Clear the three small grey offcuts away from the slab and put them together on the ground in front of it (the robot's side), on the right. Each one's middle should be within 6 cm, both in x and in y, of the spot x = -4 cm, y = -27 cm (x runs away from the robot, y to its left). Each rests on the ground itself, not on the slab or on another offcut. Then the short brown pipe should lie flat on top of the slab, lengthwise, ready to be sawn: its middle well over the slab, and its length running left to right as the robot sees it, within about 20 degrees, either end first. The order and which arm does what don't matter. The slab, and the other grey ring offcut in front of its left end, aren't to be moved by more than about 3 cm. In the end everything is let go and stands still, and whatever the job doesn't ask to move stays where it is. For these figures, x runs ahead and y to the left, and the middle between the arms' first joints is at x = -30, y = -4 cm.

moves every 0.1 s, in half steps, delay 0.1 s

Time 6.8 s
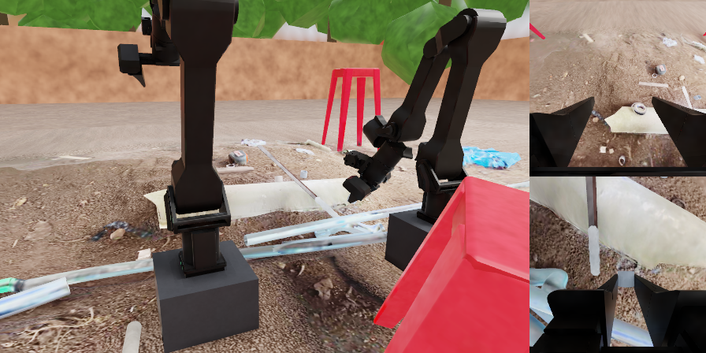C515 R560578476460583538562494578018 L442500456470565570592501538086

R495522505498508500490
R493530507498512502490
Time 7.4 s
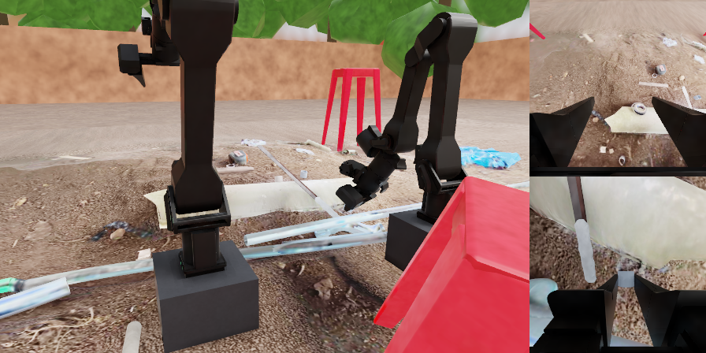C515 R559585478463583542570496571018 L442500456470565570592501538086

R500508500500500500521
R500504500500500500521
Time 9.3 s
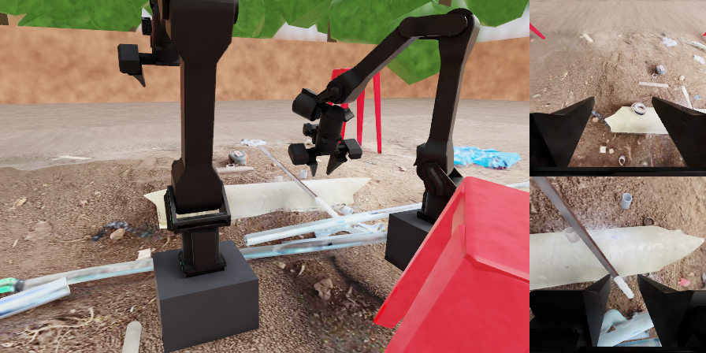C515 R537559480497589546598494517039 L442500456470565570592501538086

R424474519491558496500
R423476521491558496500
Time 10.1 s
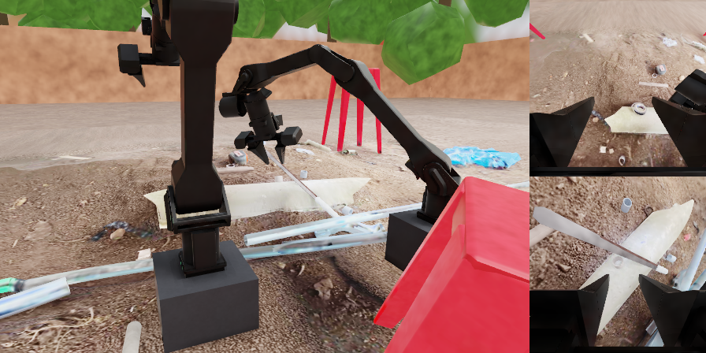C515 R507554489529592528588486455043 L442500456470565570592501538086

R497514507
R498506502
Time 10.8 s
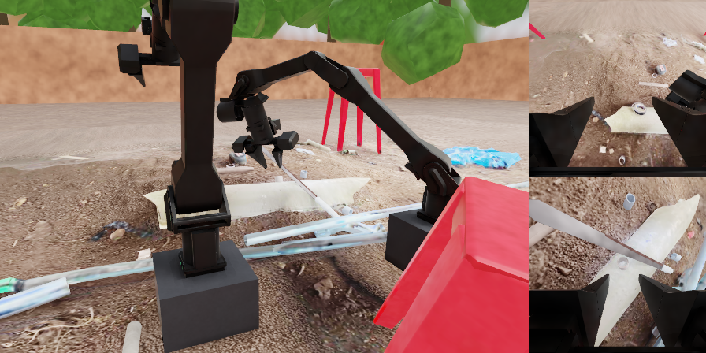C515 R507558490529592527587486453043 L442500456470565570592501538086

R511534514502506502493
R511532512
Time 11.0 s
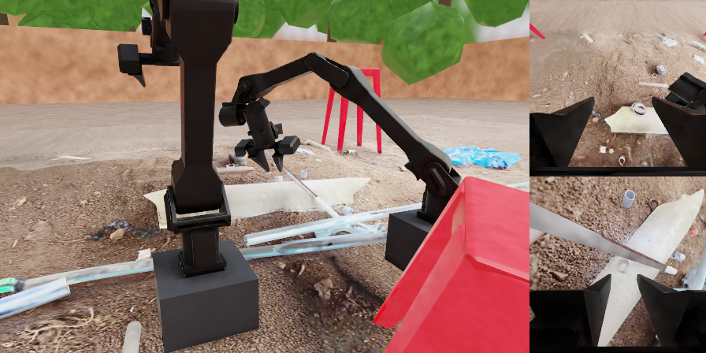C515 R508561491529592527586487451036 L442500456470565570592501538086

R510530510
R508526511
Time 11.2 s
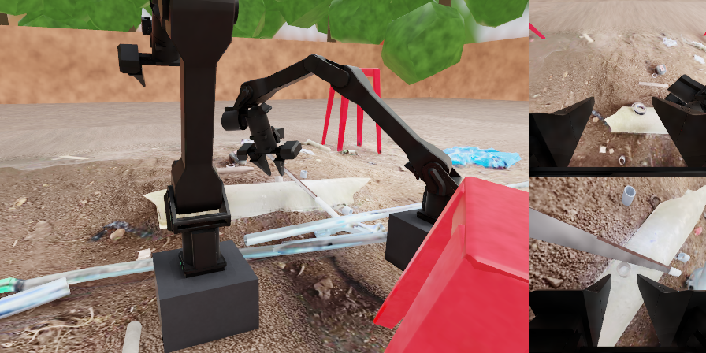C515 R509564493529592527585487450037 L442500456470565570592501538086

R508522509
R507516505500500500464
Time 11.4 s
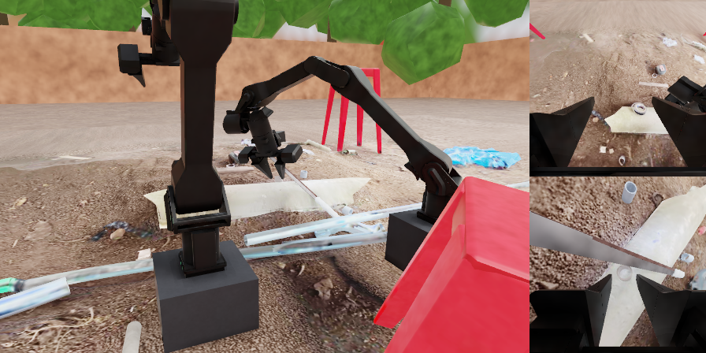C515 R509567493529592527585488450036 L442500456470565570592501538086

R502508502500502500464
R502502500500502500479
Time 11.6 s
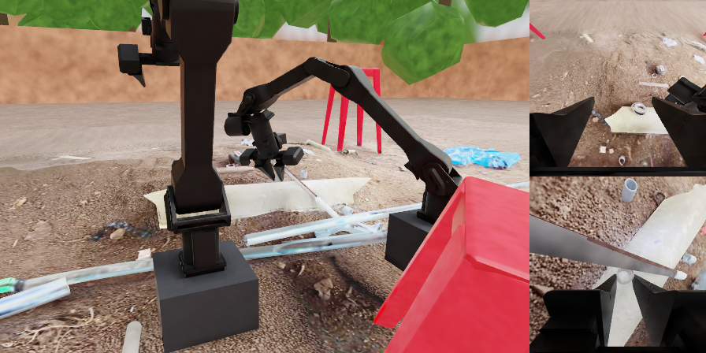C515 R510568494529592527585488449020 L442500456470565570592501538086

R500500502500500500483
R500502500500500500483
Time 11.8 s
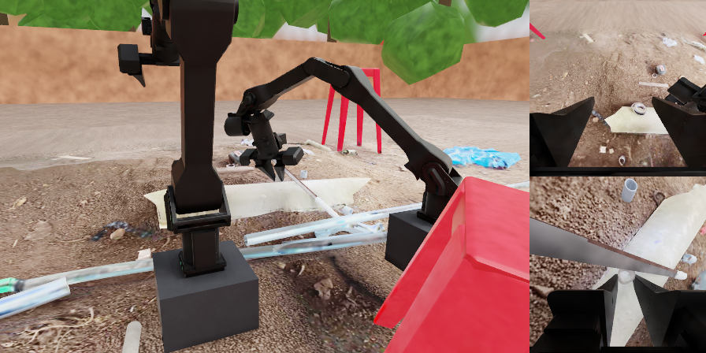C515 R510568494529592527585488449018 L442500456470565570592501538086

R500500500500500500483
R499490496
R496482493
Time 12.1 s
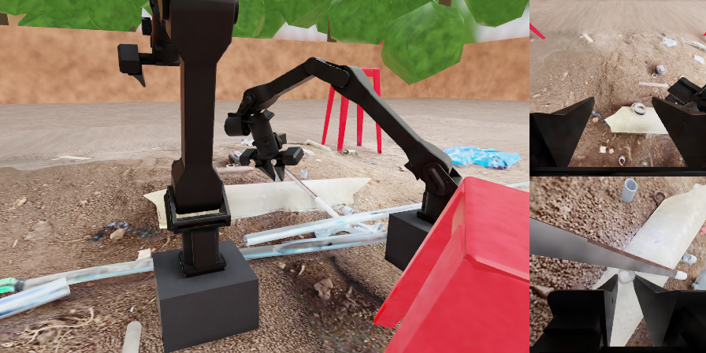C515 R510568494529592527585488449018 L442500456470565570592501538086

R495462483
R497446474501498504490
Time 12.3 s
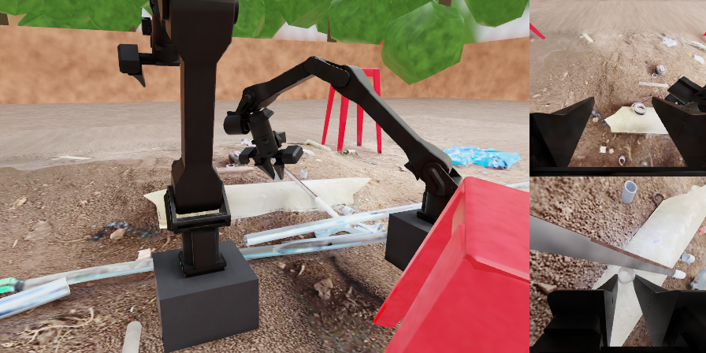C515 R510566493529592527585488449018 L442500456470565570592501538086

R513444463503498505490
R530452455504498507490
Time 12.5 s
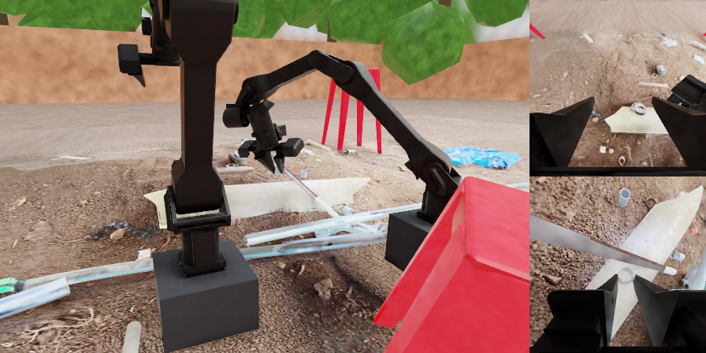C515 R510560490528592527586489450018 L442500456470565570592501538086

R557472450504496509490
R577484448504494511490
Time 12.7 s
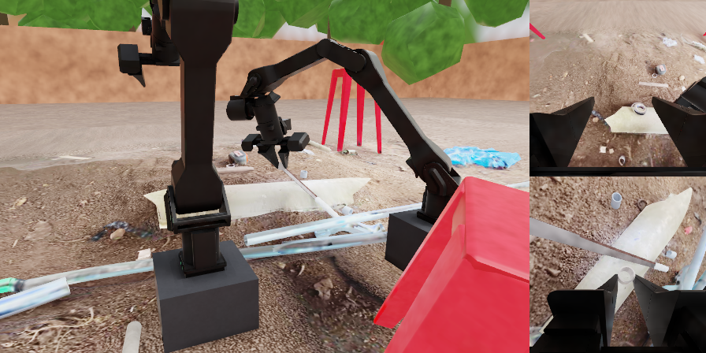C515 R514556485526592529586492450018 L442500456470565570592501538086

R597506454507494513490
R606520461509494515490
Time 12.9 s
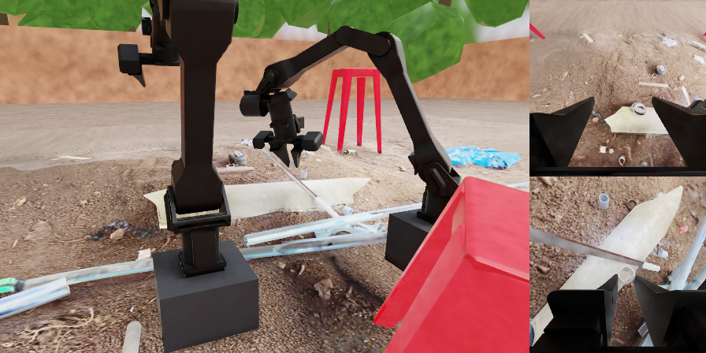C515 R522554480521593531588496452018 L442500456470565570592501538086

R613534475509494515490
R611538486507492517490
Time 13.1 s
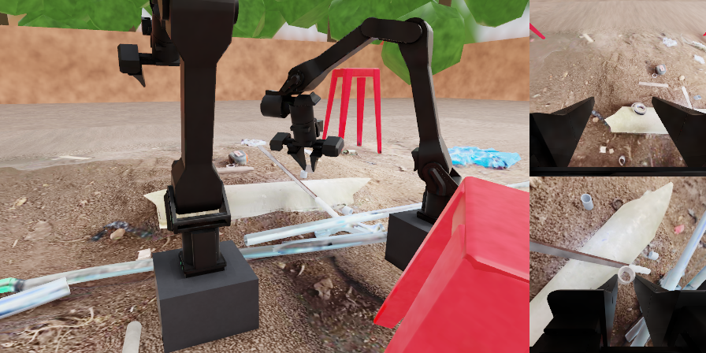C515 R533557477515593534589502454018 L442500456470565570592501538086

R609548497507492515490
R609552503509492515490
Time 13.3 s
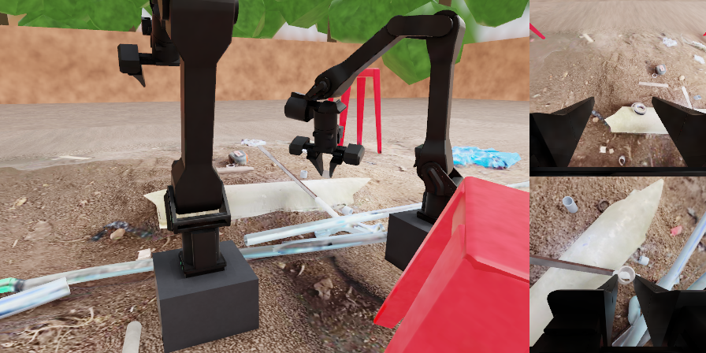C515 R545561476509593537589509456018 L442500456470565570592501538086

R600554511509494513490
R591556517506494511490
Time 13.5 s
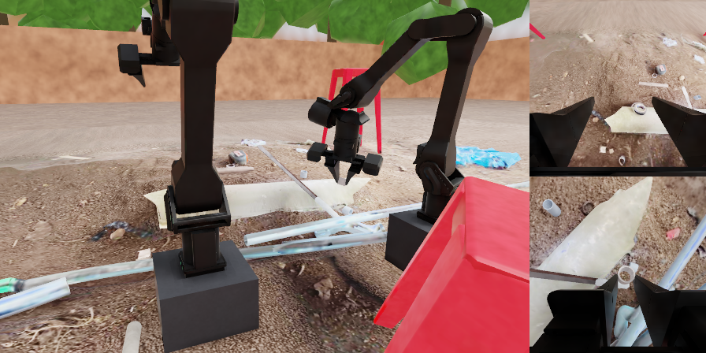C515 R555566476503592539590515458018 L442500456470565570592501538086

R569552517504496507490
R550546515503498505490
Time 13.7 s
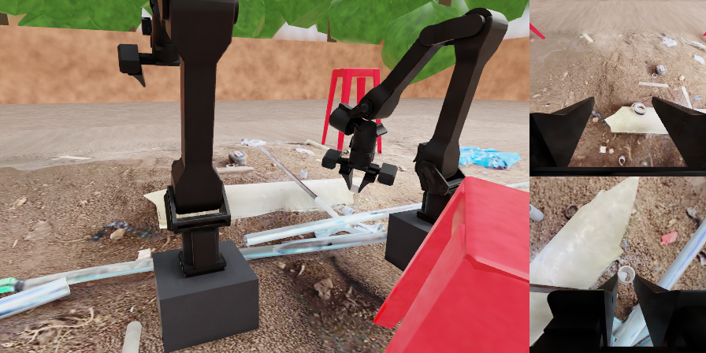C515 R564572478499591541590519460018 L442500456470565570592501538086

R529534511
R516528507
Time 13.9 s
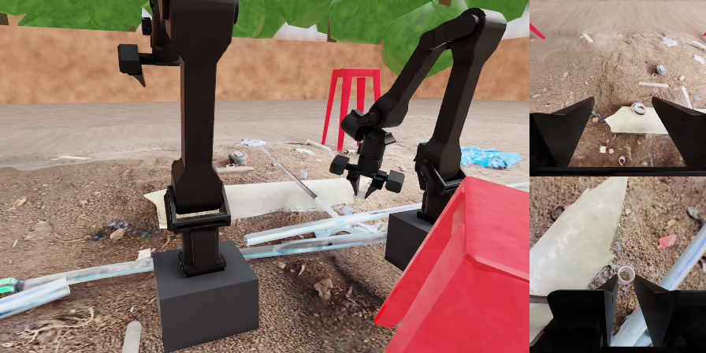C515 R568576479497591541590521461018 L442500456470565570592501538086

R505514503
R502506502
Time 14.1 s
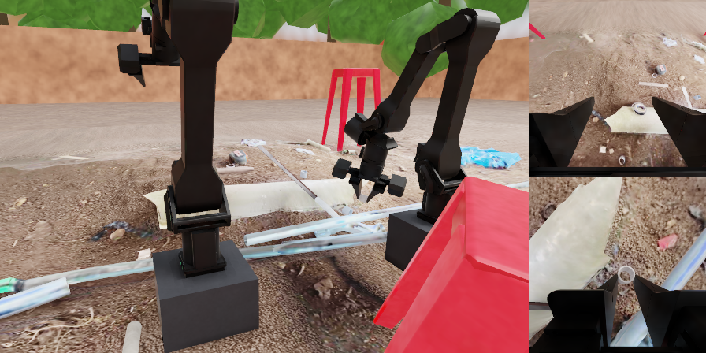C515 R569578479497591542590521461018 L442500456470565570592501538086

hold
hold
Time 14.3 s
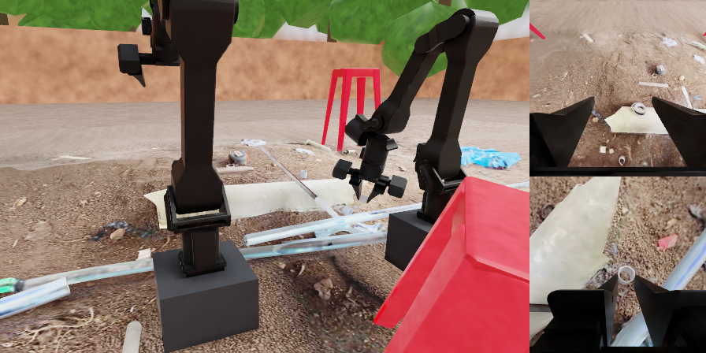C515 R569578480497591542589521461018 L442500456470565570592501538086

hold
hold
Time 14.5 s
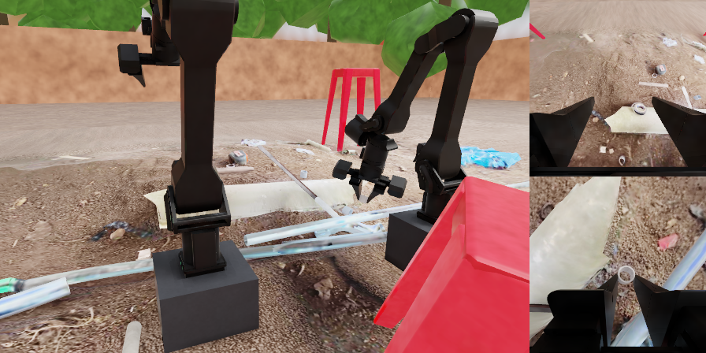C515 R569578480497591542590521461018 L442500456470565570592501538086

R500506500
R499512504
R499524506500504502490
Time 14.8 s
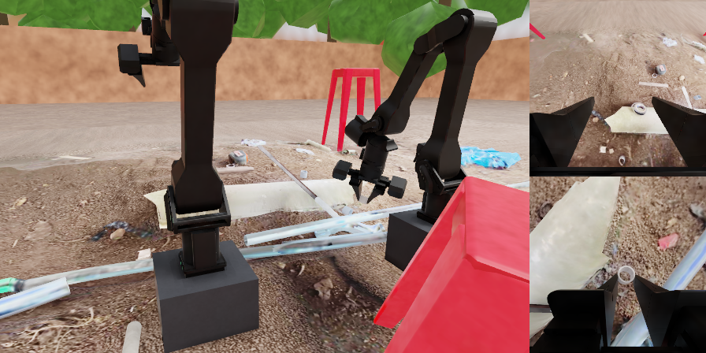C515 R569579480497591541590521461018 L442500456470565570592501538086

R498530509
R499532506500506502490
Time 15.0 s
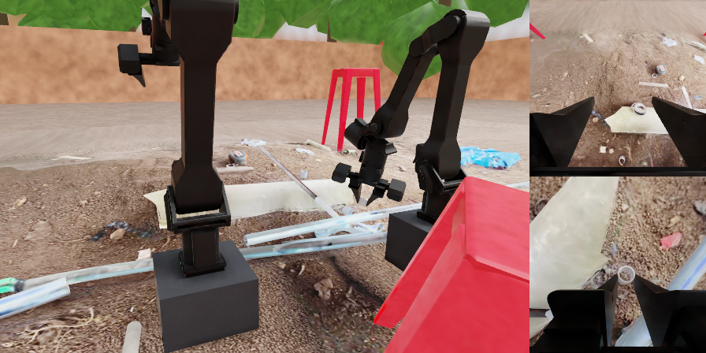C515 R569582480497591542589521460018 L442500456470565570592501538086

R499528506499506504490
R499520504
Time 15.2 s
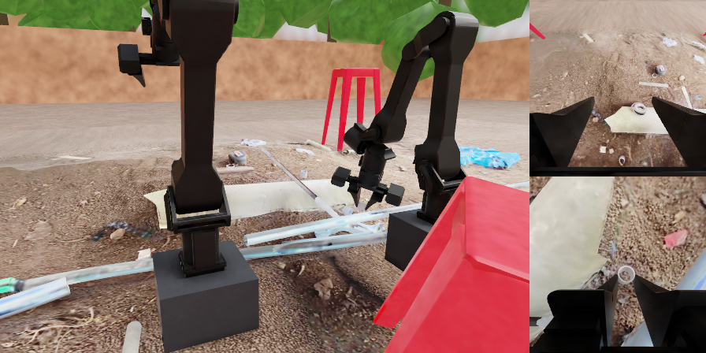C515 R569585481497591542588522458018 L442500456470565570592501538086

R500514502
R500506500500500500521
